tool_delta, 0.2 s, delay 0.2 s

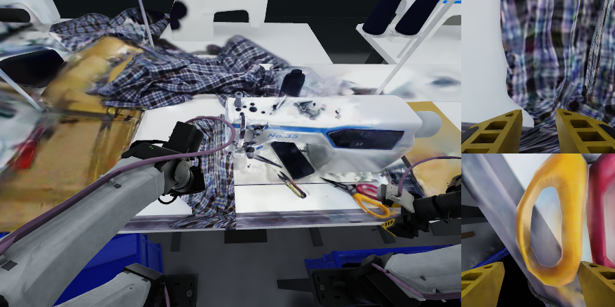R 491 563 171, -28 95 13, 48 2 87, 67. L -106 494 232, 0 95 31, 98 -5 17, 30. Camera 577, 2 82 57, 100 -3 0

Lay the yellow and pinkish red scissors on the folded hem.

R525501507499501501501 L539434458506508492507
